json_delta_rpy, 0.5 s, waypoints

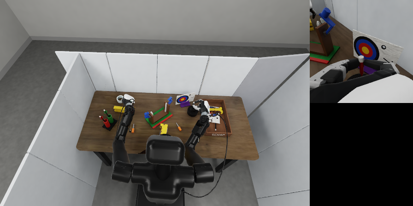R 589 -274 133, 60 71 -37, 77 -63 4, 8, tips -5 129 178, -4 155 174, -14 122 115, -33 124 111, -52 127 109. L 587 287 79, 5 40 -92, 99 -12 0, 53, tips 10 104 184, 8 176 179, 17 124 115, 36 124 110, 55 128 108. Camera -186 30 1253, 57 1 -82, 1 -100 -1

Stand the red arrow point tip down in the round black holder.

{"right": {"position": {"x": -1.1, "y": -3.3, "z": -5.9}, "rotation": {"roll": 1.0, "pitch": 0.4, "yaw": -0.1}, "grip": 0.00, "thumb": {"thumb_x": 0.0, "thumb_y": -0.1, "thumb_z": 0.0}}, "left": {"rotation": {"roll": 0.2, "pitch": 0.0, "yaw": -0.3}, "grip": 0.47, "thumb": {"thumb_x": 0.0, "thumb_y": -0.8, "thumb_z": 0.1}, "index": {"index_x": 0.0, "index_y": 0.8, "index_z": 0.1}}}
